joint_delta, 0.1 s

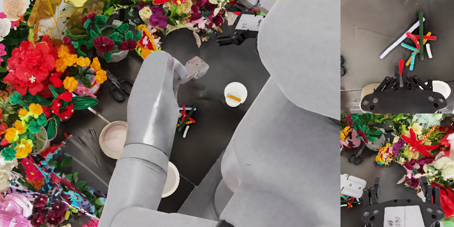R joints -57 13 1 -129 7 15 0, 268 -226 229, 82 11 -56, 15 -99 3, 70. L joints -32 8 82 -73 28 58 -59, 277 -12 50, 0 0 -100, -100 10 0, 4. Camera 63 261 1249, 17 -23 -96, -81 -59 0

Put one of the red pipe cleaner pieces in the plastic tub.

L499503500497500498499497
